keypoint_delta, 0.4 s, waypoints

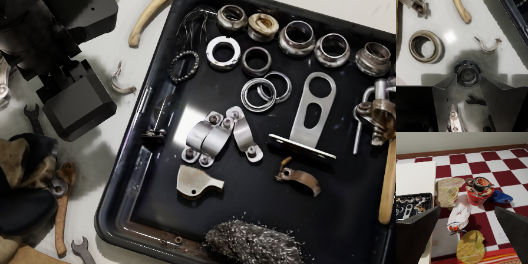R 365 474 47, 33 62 71, 90 0 -43, 85. L -146 739 309, 11 99 7, 54 0 -84, 32. Camera 749, 0 95 31, 100 0 0

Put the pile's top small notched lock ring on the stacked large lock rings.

R500500500500500500500500500 L500505500507500489493500511
